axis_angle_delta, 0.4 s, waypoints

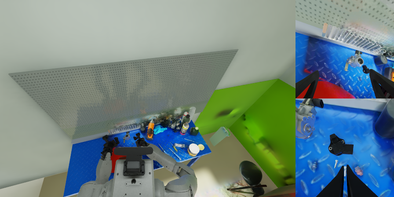R 529 20 36, 58 30 -76, 44 -90 -2, 5. L 452 258 211, 80 2 -60, 32 -86 40, 89. Camera -51 -47 1318, 70 -2 -72, -1 -100 2

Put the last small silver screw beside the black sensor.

right position: 1.1 0.6 -1.1; rotation: -0.93 -0.19 -0.32 0.8; gripper: 0.0
left position: 0.0 0.0 -0.3
